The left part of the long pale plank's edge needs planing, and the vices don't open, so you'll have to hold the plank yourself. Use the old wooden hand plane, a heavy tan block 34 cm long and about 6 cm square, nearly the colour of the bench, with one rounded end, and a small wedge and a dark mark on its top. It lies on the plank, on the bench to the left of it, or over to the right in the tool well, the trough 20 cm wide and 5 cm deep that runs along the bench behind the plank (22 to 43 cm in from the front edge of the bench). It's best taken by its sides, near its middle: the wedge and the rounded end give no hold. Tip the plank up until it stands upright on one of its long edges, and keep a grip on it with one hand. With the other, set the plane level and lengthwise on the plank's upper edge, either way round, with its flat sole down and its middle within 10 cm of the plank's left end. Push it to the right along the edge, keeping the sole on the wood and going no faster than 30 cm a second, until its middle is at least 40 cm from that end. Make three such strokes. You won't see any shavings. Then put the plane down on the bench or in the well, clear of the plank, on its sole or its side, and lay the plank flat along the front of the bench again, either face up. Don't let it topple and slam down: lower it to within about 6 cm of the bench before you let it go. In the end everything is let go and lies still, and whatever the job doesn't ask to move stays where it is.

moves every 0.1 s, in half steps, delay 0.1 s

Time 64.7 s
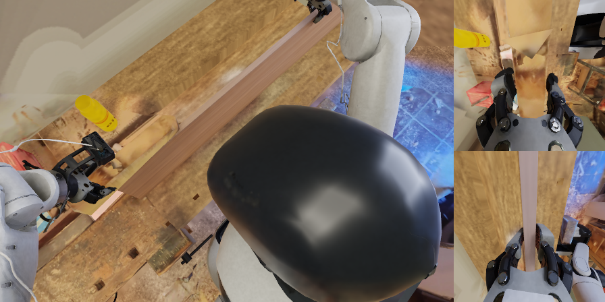C572 R577683434522595521570500428021e573606344 L420666283519593530570509429066e425609187

L506524497
L504520496497502500460
L504514496496502499460
L504512496496502499460
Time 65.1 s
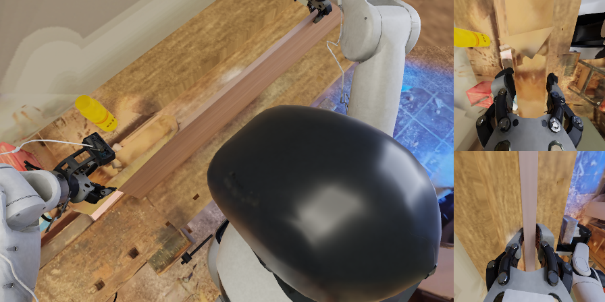C572 R577683434522595521570500428021e573606344 L420668283519593531570509430061e424611187

L504512496497502500460
L504512496497502500460
L504512496
L504512496
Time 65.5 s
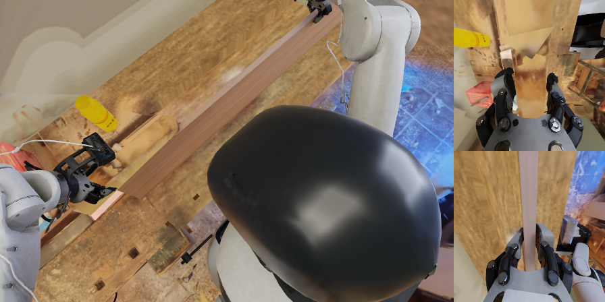C572 R577683434522595521570500428021e573606344 L420668283519593531570509429061e424611187

L504506496
L504502496
L508496503
L516490510
L528490523
